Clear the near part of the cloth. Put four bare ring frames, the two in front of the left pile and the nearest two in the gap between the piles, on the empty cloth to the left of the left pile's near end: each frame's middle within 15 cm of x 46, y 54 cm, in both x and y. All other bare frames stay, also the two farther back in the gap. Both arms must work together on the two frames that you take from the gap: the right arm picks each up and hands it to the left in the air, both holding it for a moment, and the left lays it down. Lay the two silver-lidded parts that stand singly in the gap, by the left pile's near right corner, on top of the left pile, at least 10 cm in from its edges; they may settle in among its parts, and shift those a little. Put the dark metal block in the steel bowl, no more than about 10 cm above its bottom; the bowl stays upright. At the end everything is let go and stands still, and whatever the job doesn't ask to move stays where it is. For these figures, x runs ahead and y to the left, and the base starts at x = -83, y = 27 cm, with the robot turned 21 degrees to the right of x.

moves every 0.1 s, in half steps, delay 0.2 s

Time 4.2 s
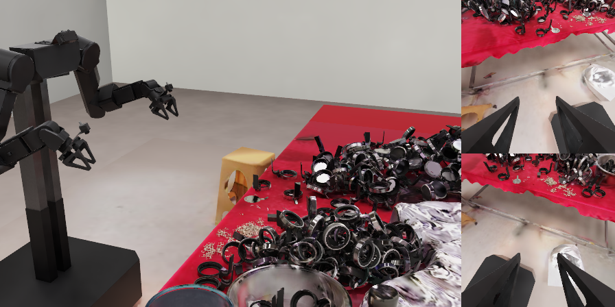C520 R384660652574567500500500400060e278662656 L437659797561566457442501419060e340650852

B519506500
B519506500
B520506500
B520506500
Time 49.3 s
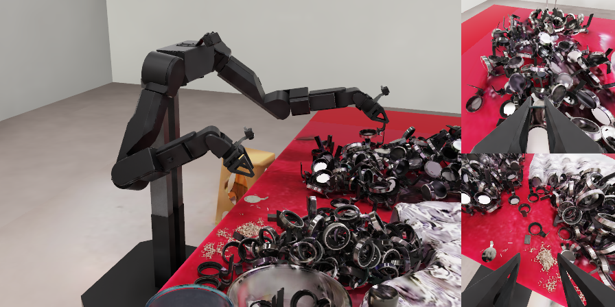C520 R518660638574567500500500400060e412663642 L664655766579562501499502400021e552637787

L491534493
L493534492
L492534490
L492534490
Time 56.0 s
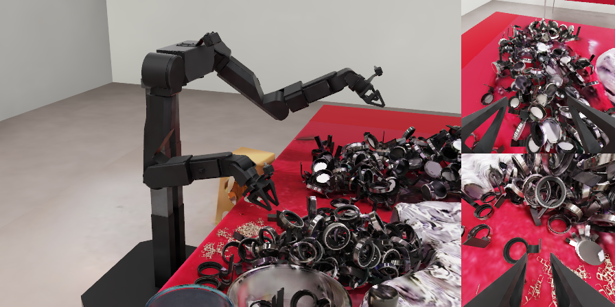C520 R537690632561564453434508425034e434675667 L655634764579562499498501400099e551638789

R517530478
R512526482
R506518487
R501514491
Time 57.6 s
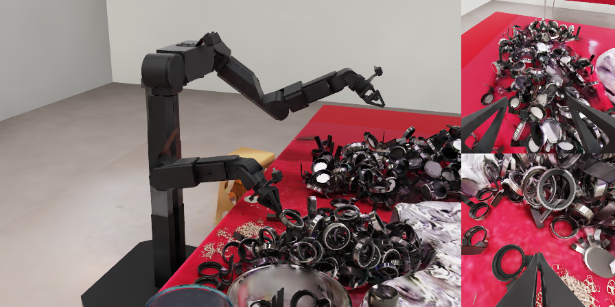C520 R542690630560568459436510423004e440675662 L655634764579562499498501400099e551638789

R536430538496462495497
R533432536496462495497
R535428536498462494497
R535428534496464495497
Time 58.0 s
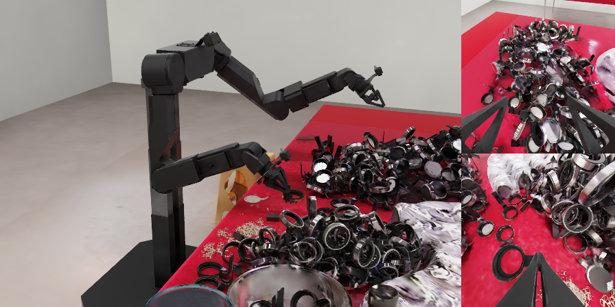C520 R549676637570567474458509410004e444672653 L655634764579562499498501400099e551638789

R535428534496464495497
R533430536498462494497
R533432535496462495497
R532436533495464498497
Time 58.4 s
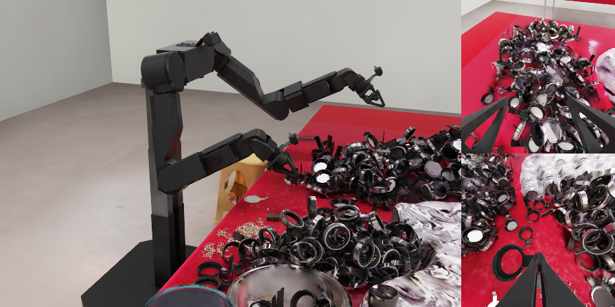C520 R556664645575566496485511402003e451668643 L655634764579562499498501400099e551638789

R535438534497464497497
R535440534497464497497e552452441
R533448530496464500497e553444437
R530448527494464500497
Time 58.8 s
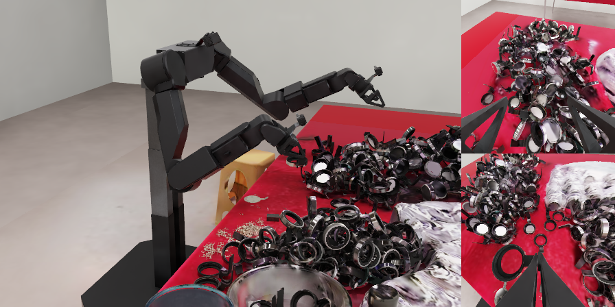C520 R563650654575564517513511401003e461662635 L655634764579562499498501400099e551638789

R522470513498482501497
R509494501
R498510501e497496493
R497512503
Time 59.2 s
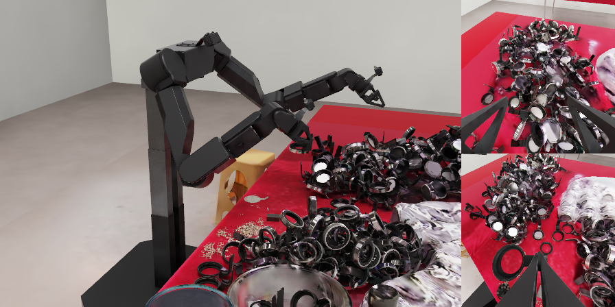C520 R568640659572563530531508405003e470654627 L655634764579562499498501400099e551638789

R496510501
R497506497
R497506499
R497506499
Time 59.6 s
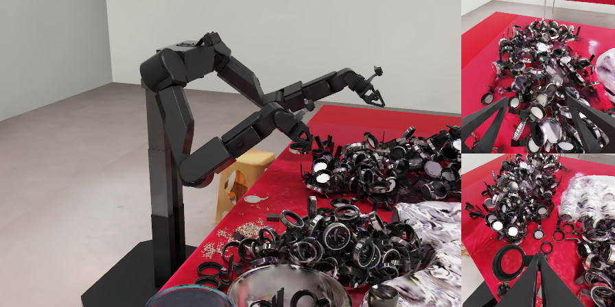C520 R568641659571564530532509406003e470653626 L655634764579562499498501400099e551638789

R498504501
R498504501
hold
hold
hold
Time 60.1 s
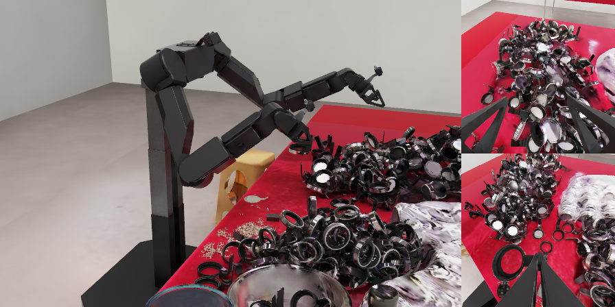C520 R568641659571564530532509406003e470653626 L655634764579562499498501400099e551638789

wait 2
L496500484500504500500e499502498
L480494441499522498500e496506501
L449488380500546496500e491512505
L410490329502566495500e483520506
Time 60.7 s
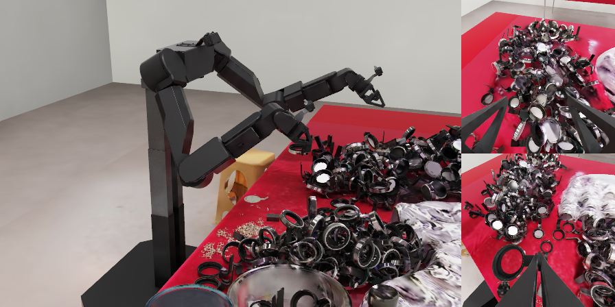C520 R568642659571564530532509406003e469653626 L654633762579561497495501400099e550639789

L363502296505582496500e479524508
L314508285505594496500e478526509
L267516292506602498500e476526509
L235524324504602500500e476526509
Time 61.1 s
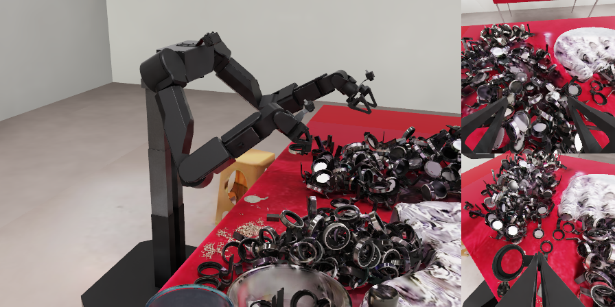C520 R568642659571564530532509406003e469653626 L634633727568561460448502415099e548641791

L225524366503596501500e476524509
L246522414501584502500e478522509
L295516453501568502500e483516506
L372508481501542502500e491510504
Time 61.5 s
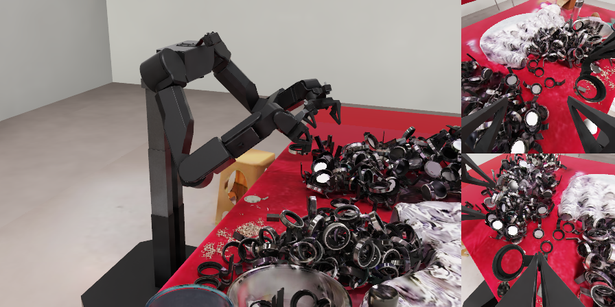C520 R568642659571564530532509406003e469653626 L582638693525563427405502469099e544646792

L447502495499516503500e496504501
L485500499
L494502502
L494502500
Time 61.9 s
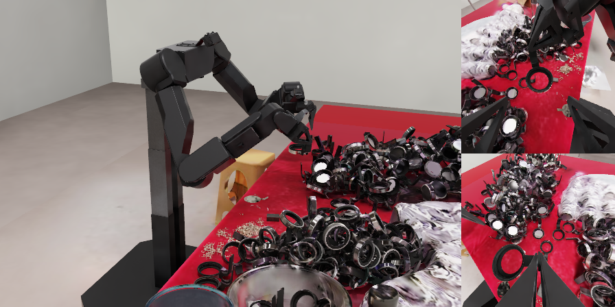C520 R568642659571564530532509406003e469653626 L560640689506564424400502493099e542648793

L493502498
L494502500
L496502500
hold
hold
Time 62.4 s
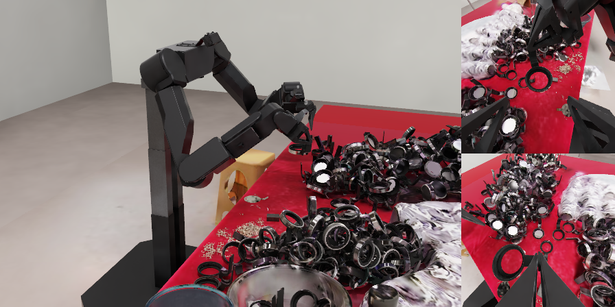C520 R568642659571564530532509406003e469653626 L560640689506564423400501493099e542648793

hold
L500514483
L500528468
L504542460503500501495
L500544455503502503495e509498473
L503530469e511492485
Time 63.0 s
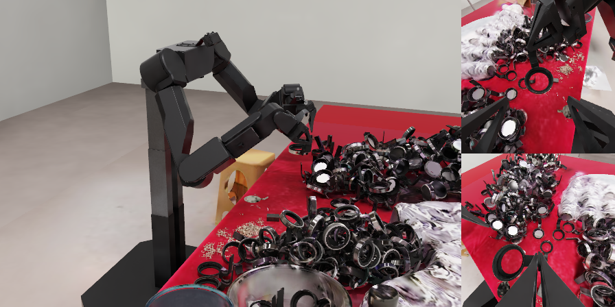C520 R568642659571564530532509406003e469653626 L560642687506564423400501494098e542648792

L509524479
L517512476
L511514474
L505512474
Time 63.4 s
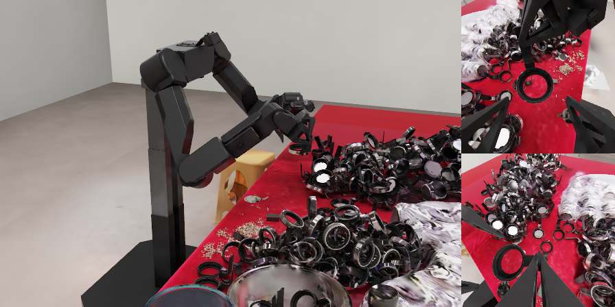C520 R568642659571564530532509406003e469653626 L559649682504565424400499495094e542648789

L506508483
L507506484
L508508482
L507508480
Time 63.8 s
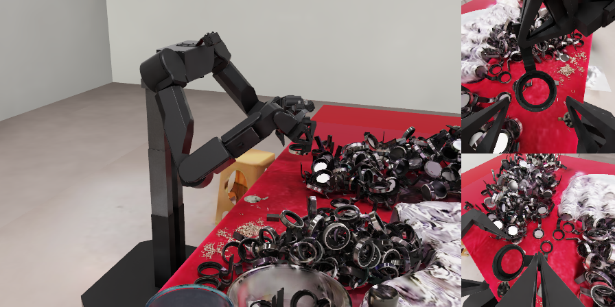C520 R568642659571564530532509406003e469653626 L560651679504565424400499494094e542649787

L506506483
L505504485
L508502486
L506500489499500498460
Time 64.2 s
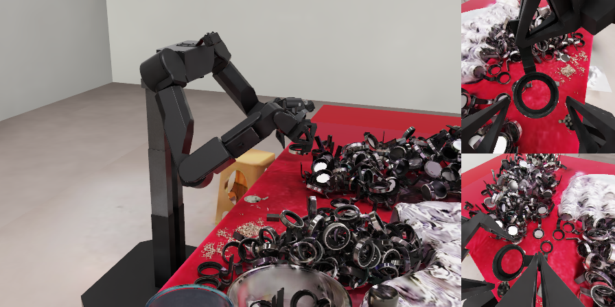C520 R568642659571564530532509406003e469653626 L560653677503565424400499494094e542649785

L507498491499500498460
L505498492501500497460
L503496492501500497460
L503496492499500498460
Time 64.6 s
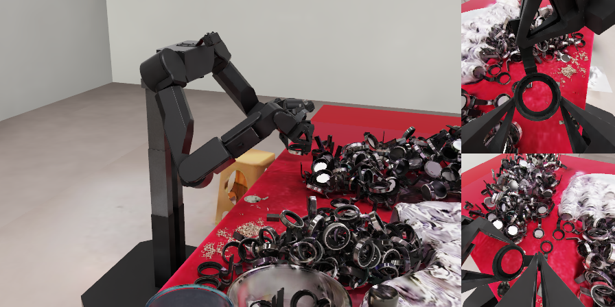C520 R567642659570564530532509406003e469653626 L560653676503565424400499494072e542650785

L503496492499500498460
L502498493
L502498495
hold
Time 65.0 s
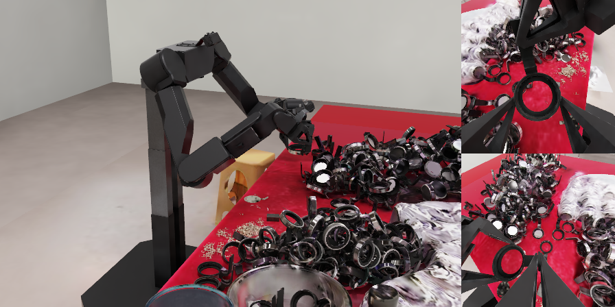C520 R567642658571564529531509405003e469653625 L560653676504565424400499494072e542649785

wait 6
R501500504500498500529
R501500504500498500529
R501500502500500500522
L502506506
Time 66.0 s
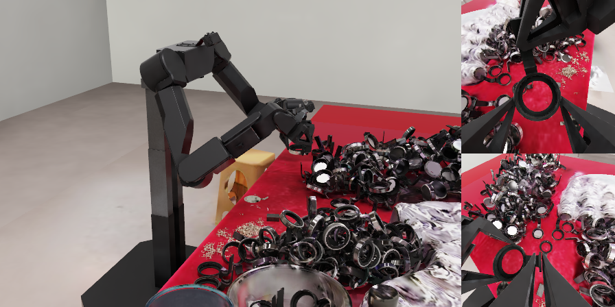C520 R567642658571564529531509405019e469653625 L560653675504565424400500495072e542649784

L503506507
L502506506
L500504504
R484486493 L499504503
R469472486
R460456481499500496508e474472454
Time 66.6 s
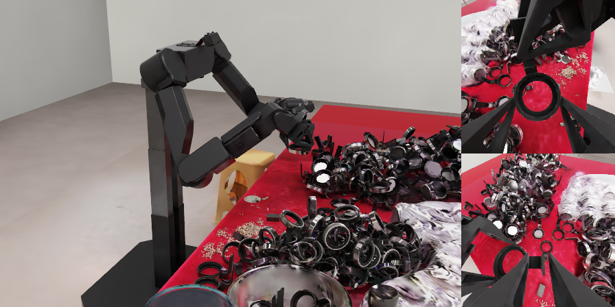C520 R567642659570565530532509406032e469653625 L560652675504564423400500495072e543649783

R457454472499502496508e466460440
R458458469493500498525
R468448482494498496521
R482460492498500494512e491470467
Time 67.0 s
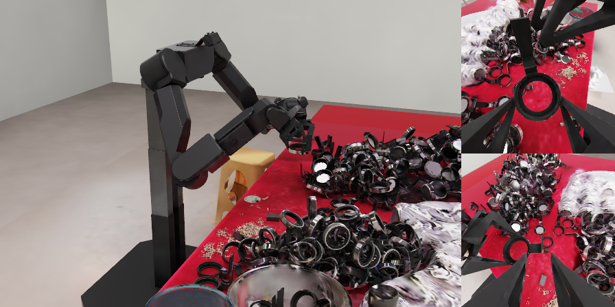C520 R560637656569565531531511406043e465649619 L560652675504564423400500495072e543649783

R492478490e491474471
R494496490494500500500
R497498497
R499496498
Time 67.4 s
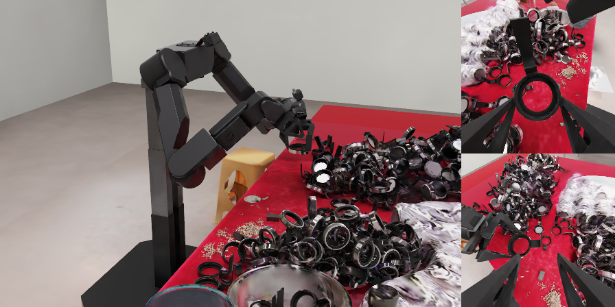C520 R557631654570565530531510406060e463645614 L560652675504564423400500495072e543649783

R499494498
R499496498
hold
hold
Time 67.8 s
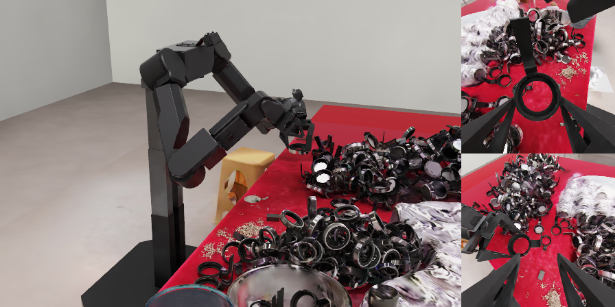C520 R557631654570565530532510406060e463645614 L560652675504564423400500495072e543649783

hold
L508500503500496500490e496504501
L531498514498484501490e490510506
L564500533494468502490e478520515
